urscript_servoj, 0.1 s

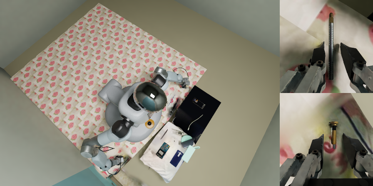R joints -97 44 23 65 2 16 -32, 100 -444 106, 28 34 -90, 77 -64 0, 29. L joints 79 -57 -50 -46 -38 14 14, 195 695 101, 44 29 -85, 54 -84 0, 23. Camera 138 -197 1836, -20 25 -95, 79 61 0
servoj([-1.6846, 0.7643, 0.4026, 1.1404, 0.0396, 0.2737, -0.5554]) # right
rq_move(175) # right
servoj([1.3714, -0.9994, -0.8703, -0.7952, -0.6661, 0.2362, 0.2409]) # left
rq_move(192) # left

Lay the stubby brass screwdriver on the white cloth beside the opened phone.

servoj([-1.6846, 0.7643, 0.4026, 1.1402, 0.0395, 0.2726, -0.5554]) # right
rq_move(176) # right
servoj([1.3576, -0.9975, -0.8642, -0.7744, -0.6622, 0.2293, 0.2458]) # left
rq_move(193) # left
